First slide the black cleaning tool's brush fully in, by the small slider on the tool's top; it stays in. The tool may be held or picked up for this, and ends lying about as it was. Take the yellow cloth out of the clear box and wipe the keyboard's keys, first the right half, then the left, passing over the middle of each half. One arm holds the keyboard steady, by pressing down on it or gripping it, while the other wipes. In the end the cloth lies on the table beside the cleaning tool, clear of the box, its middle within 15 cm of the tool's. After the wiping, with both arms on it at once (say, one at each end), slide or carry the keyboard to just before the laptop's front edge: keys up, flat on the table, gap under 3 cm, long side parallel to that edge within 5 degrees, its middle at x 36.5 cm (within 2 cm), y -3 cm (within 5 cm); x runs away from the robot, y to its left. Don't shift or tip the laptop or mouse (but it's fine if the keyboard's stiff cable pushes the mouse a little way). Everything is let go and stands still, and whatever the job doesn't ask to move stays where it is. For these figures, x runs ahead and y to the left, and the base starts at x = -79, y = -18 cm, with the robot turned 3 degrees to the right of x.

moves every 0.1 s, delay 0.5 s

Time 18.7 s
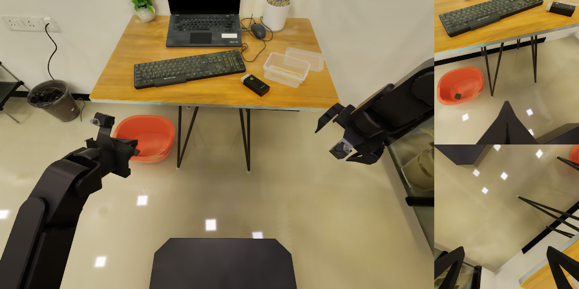C560 R570611317489599511435484574099e627544267 L442609320530556577593500464000e408598209

B518510500
B518510500
B518510500
B518510500
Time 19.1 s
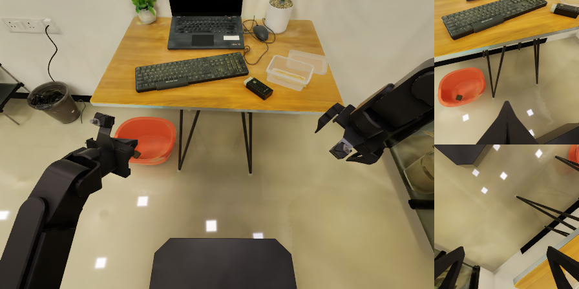C560 R570611317489599511435484574099e627544267 L442609320530556577593500464000e408598209

B518510500
B518510500
B518510500
B518510500
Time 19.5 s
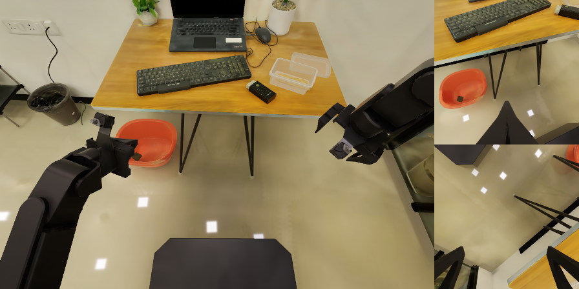C560 R570611317489599511435484574099e627544267 L442609320530556577593500464000e408598209

B518510500
B518510500
B518510500
B518510500
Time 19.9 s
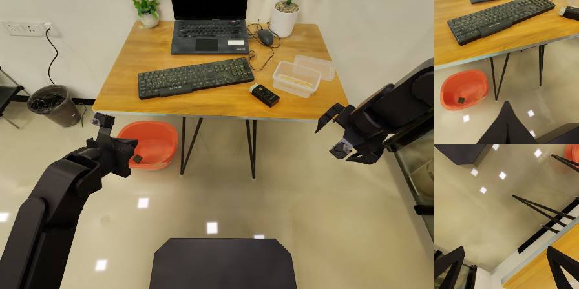C560 R570611317489599511435484574099e627544267 L442609320530556577593500464000e408598209

B518510500
B518510500
B518510500
B518510500
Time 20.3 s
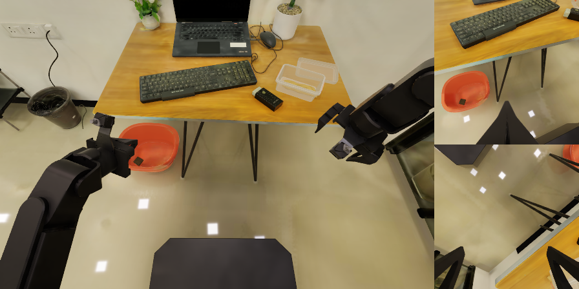C560 R570611317489599511435484574099e627544267 L442609320530556577593500464000e408598209

B518510500
B518510500
B518510500
B518510500
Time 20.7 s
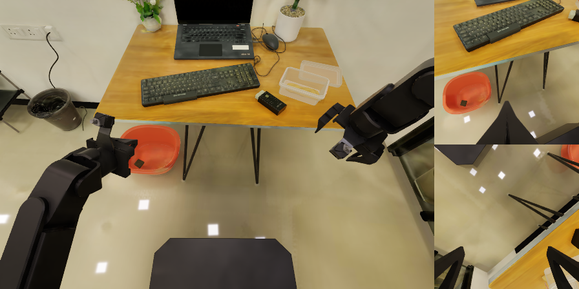C560 R570611317489599511435484574099e627544267 L442609320530556577593500464000e408598209

B518510500
B518510500
B518510500
B518510500
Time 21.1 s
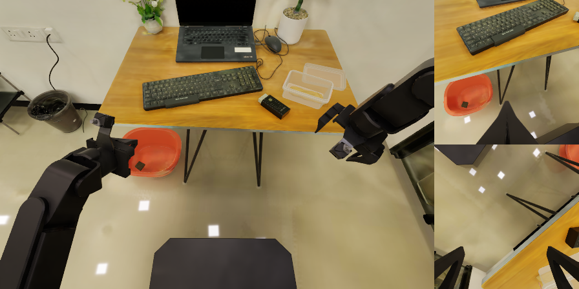C560 R570611317489599511435484574099e627544267 L442609320530556577593500464000e408598209

B518510500
B518510500
B518510500
B518510500
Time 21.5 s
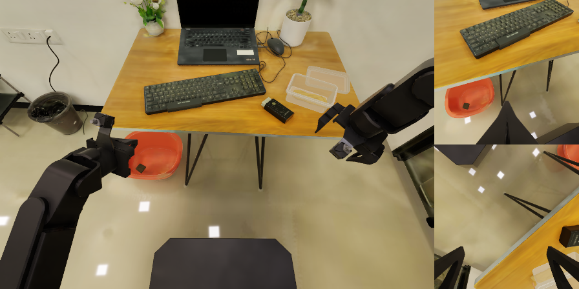C560 R570611317489599511435484574099e627544267 L442609320530556577593500464000e408598209

B518511500
B518511500
B518510500
B518510500
